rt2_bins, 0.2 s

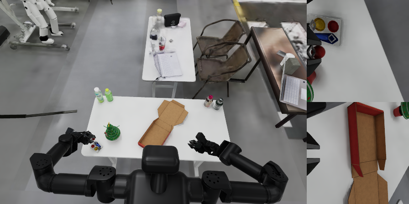R 343 -245 157, 41 58 -71, 82 -58 0, 15. L 372 489 100, 29 -18 -94, 87 -35 34, 23. Camera -103 28 1376, 55 1 -84, 3 -100 1

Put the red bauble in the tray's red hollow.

0 128 128 128 128 128 128 217 119 132 123 124 123 129 228
